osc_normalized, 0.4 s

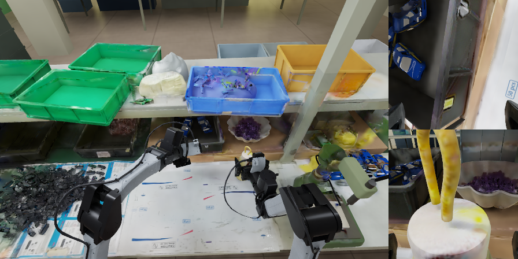R 462 -250 142, 98 15 -8, 15 -99 -2, 97. L 508 27 167, 67 -30 -68, -74 -23 -63, 85. Camera -80 -21 890, 70 0 -71, -3 -100 -3

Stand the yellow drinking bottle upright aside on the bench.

[0.001, 0.000, -0.135, -0.014, 0.037, -0.018, -1.00, 0.196, -0.181, -0.160, 0.052, -0.040, -0.111, -0.74]
